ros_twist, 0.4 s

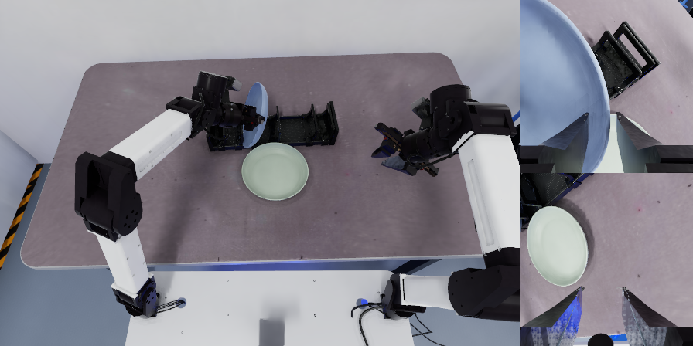R 283 -251 221, 29 40 -87, -37 -79 -49, 30. L 446 27 166, 40 -69 -61, -56 -71 43, 22. Camera -87 6 818, 49 2 -87, 1 -100 -2

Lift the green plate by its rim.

right_twist: {linear: {x: 0.000, y: 0.000, z: 0.000}, angular: {x: 0.00, y: 0.00, z: 0.00}}
right_gripper: {position: 0.031}
left_twist: {linear: {x: -0.016, y: 0.028, z: 0.022}, angular: {x: 0.00, y: 0.00, z: 0.00}}
left_gripper: {position: 0.022}
